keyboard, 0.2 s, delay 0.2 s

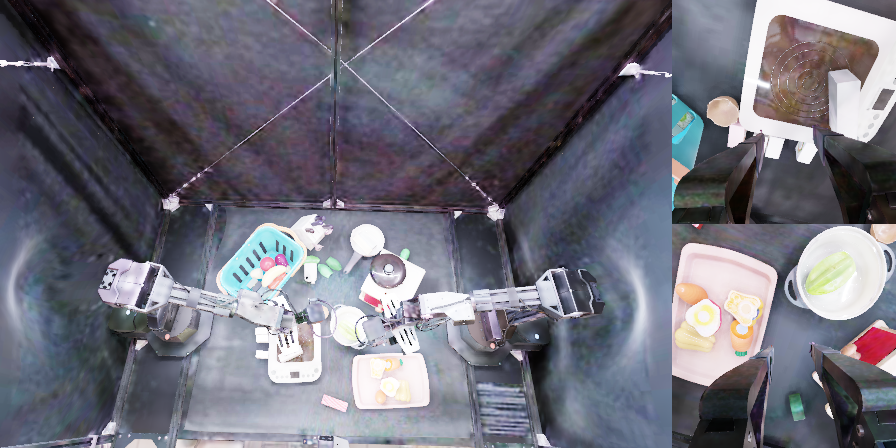R 147 1049 179, -32 94 -11, -34 -1 94, 27. L -128 1112 197, 1 100 4, 33 3 -94, 38. Camera 1225, 1 90 44, 100 -2 0

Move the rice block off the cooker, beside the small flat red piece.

R> a3 f6 w6 i4 q11 l1 x1 L> d4 f15 s17 q1 x1
